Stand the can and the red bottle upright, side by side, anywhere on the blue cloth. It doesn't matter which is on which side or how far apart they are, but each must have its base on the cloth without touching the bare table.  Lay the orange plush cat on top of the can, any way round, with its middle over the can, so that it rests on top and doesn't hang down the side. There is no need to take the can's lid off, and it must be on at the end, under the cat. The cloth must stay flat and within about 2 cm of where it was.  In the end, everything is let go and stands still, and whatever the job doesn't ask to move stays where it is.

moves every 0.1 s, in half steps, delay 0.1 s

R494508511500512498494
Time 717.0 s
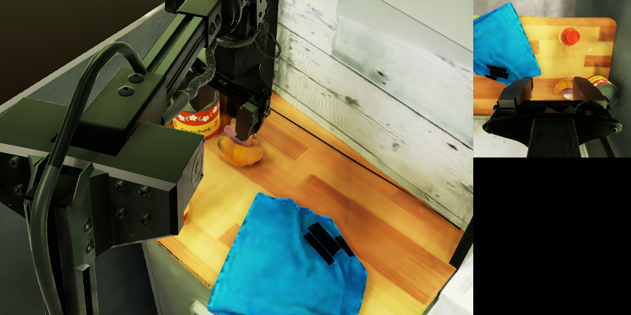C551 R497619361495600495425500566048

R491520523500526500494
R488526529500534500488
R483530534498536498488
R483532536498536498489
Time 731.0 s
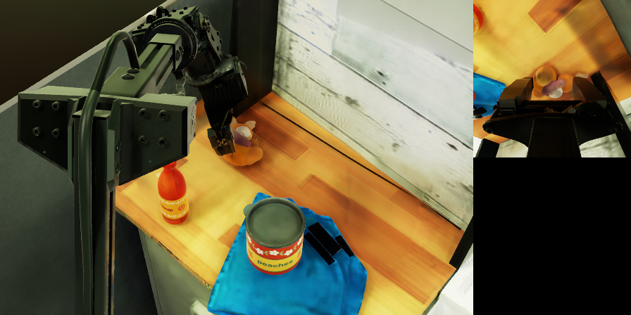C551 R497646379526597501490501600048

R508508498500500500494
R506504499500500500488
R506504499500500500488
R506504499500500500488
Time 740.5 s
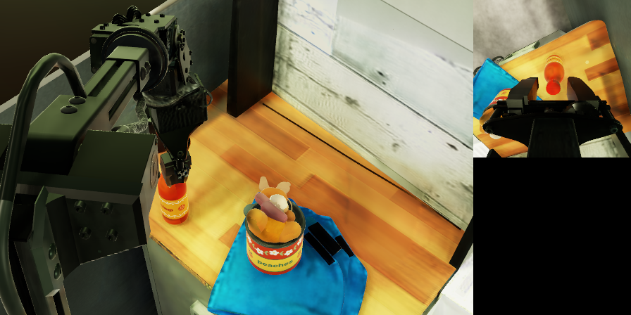C551 R482631355501600498462502592035

R500506498500502500494
R500504498500500500488
R500504500500500500488
R500504500500500500488
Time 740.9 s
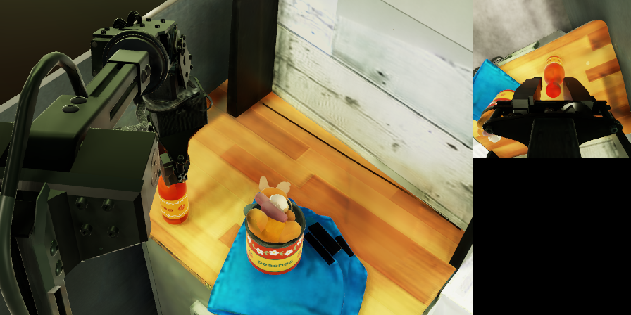C551 R482632355501600498462502592023

R500502500502500500489
R500502500502500500491
R500502498500502500491
R500502498500502500492
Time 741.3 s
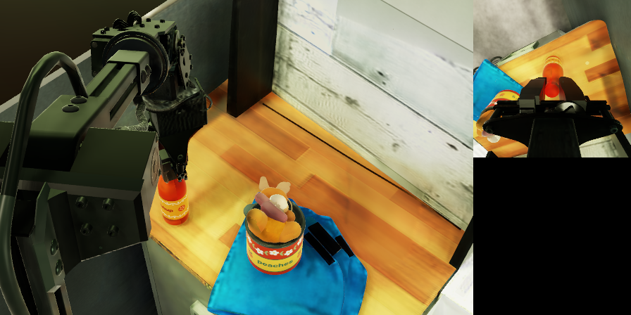C551 R482632355501600499462502592015

R500502498500500500495
R500502500500500500504
R500478502502500502500
R501456506504500501500
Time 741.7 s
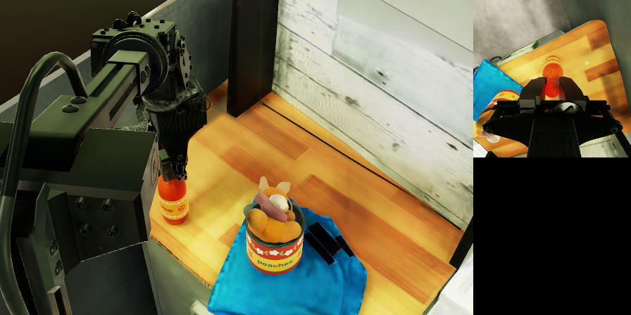C551 R482632355501600499462501592015

R501452506
R502456502
R503468503
R503482503
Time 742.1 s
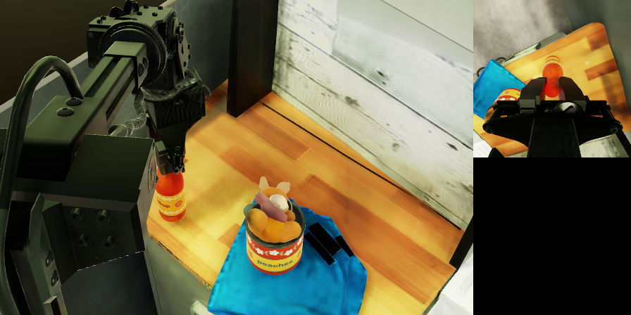C551 R482628354500600498462502593015

R503488503
R503488503
R502492502
R502490502
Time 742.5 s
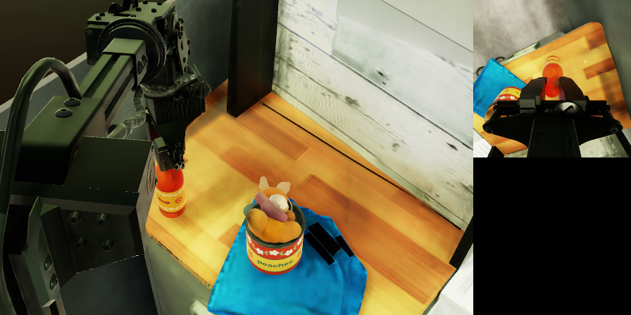C551 R482627355500600498462502593015

R500492502
R500494502
hold
hold
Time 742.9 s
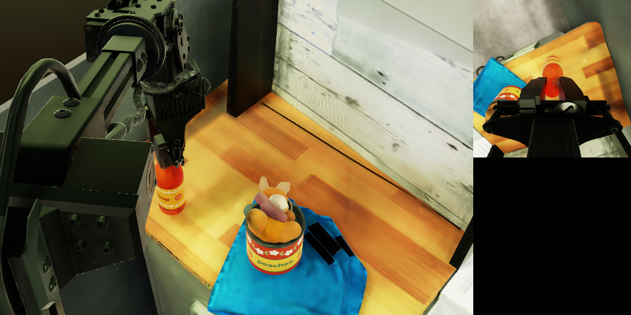C551 R482626355500600499462501592015

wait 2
R510502481
R520504463498502500500
R531500446
R537500437
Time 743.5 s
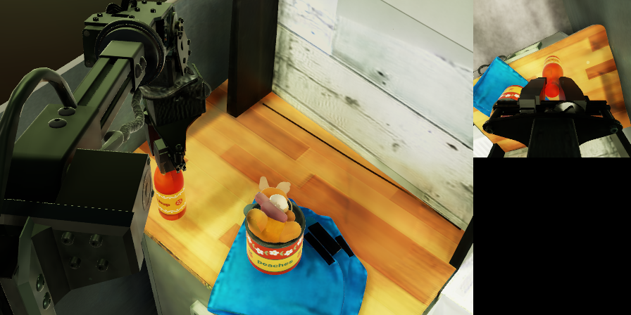C551 R483625351500600498460502591015

R536496441
R537496443504506499500
R540498438
R541498434504504499500
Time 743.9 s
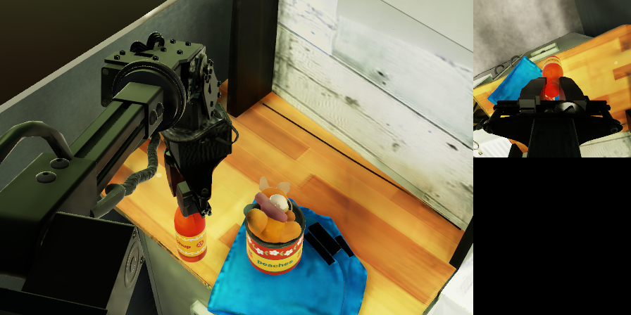C551 R489625338500600496459503591015

R546498439504506499500
R553496443504508499500
R554496447504508499500
R565498469502508500500
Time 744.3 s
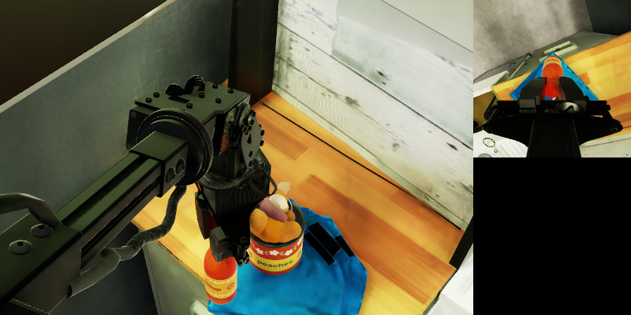C551 R497625326500600497458502591015

R576500490502510500500
R573502496500510500500
R572506511498508500500
R568508522498506502500
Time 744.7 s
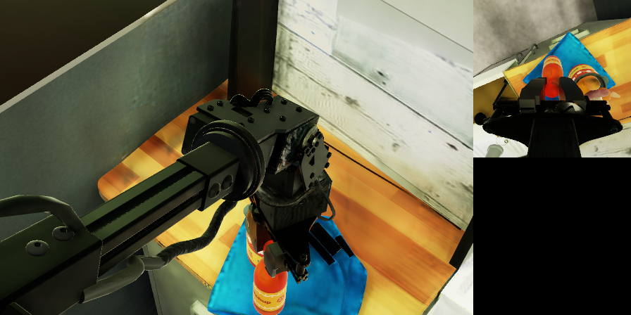C551 R509623324501600499459501591015

R560512524497504503500
R542512515497504503500
R531518510
R526520509498504502500
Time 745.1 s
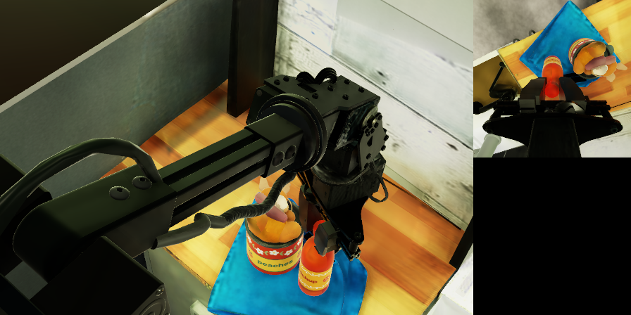C551 R519624329501600500460501592015

R526520507
R522518505
R515516505
R509516502
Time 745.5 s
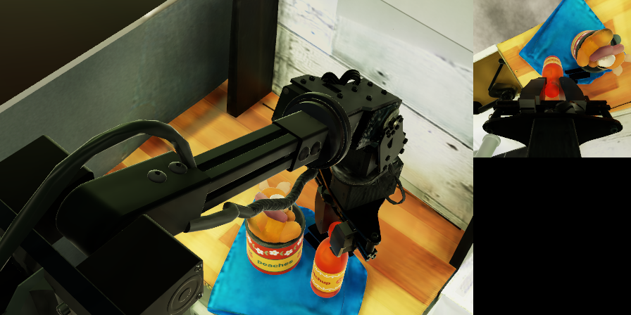C551 R523626330499600498461502592015

R504518499
R502520498
R499522496
R499518496
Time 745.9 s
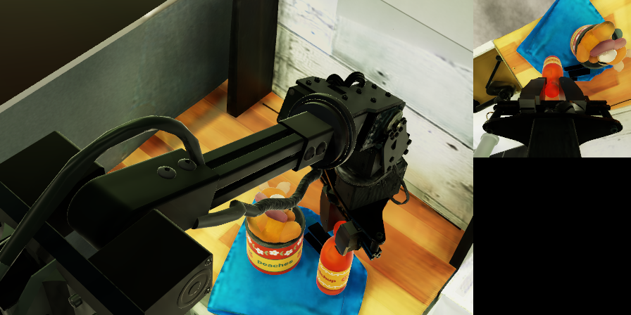C551 R524628331501600500461501592015

R499512496497502503520
R502508500498502500520
R502508500500502500513
R502508498
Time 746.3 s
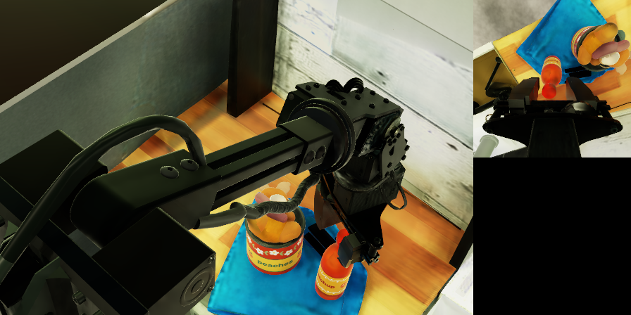C551 R524629331500600499461501592033

R502506500
R502504500
R502504500
hold
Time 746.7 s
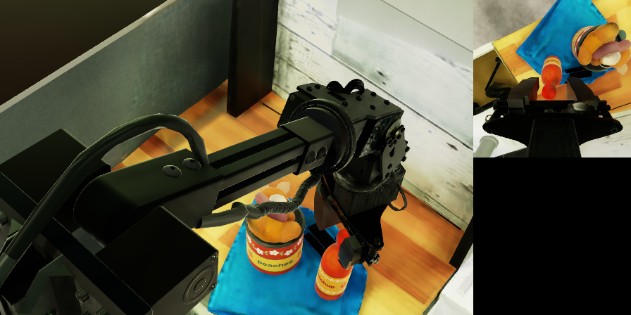C551 R524629331500600499461501592034

hold
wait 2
R502478502
R503456503503500497500
R500436502
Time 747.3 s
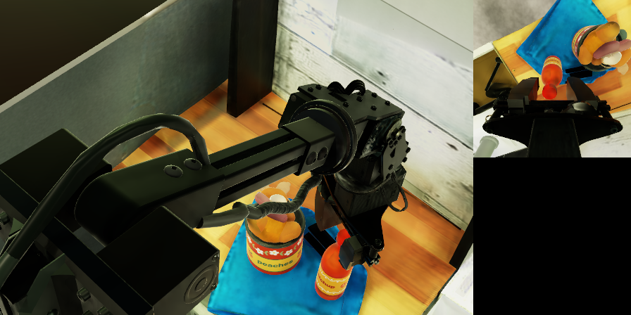C551 R524629331500600498462502592034

R502424502
R502432502
R502448500
R500470498
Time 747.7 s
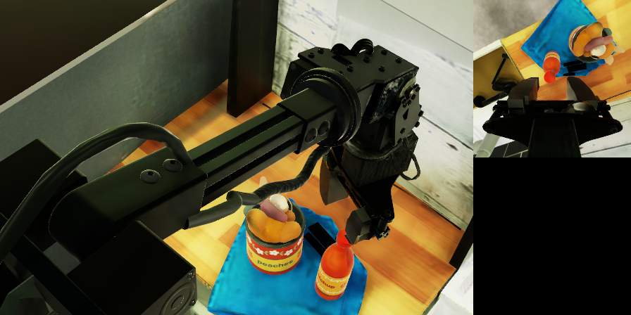C551 R524618331499600498462501592034

R500484500
R498492498
R500492498
R500492498
R498492498
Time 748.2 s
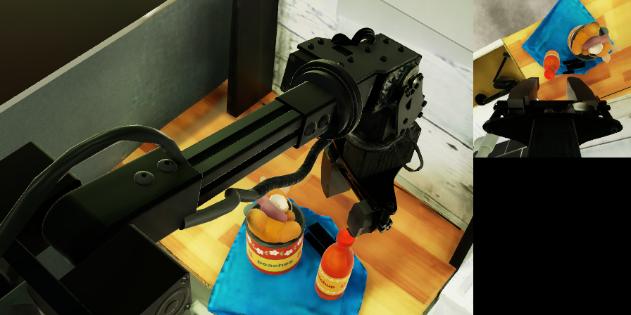C551 R524616331500600499462501592034

R500494498
R502496500
hold
hold
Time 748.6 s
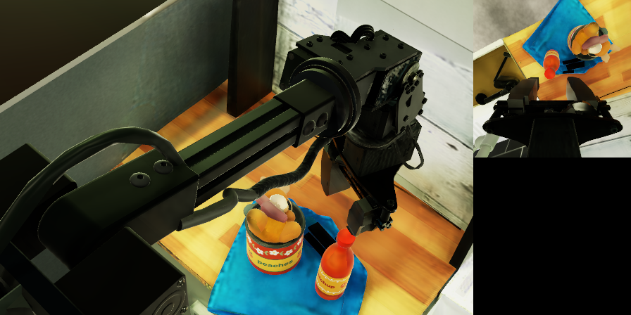C551 R524615331500600499462501592034

hold
hold
hold
hold
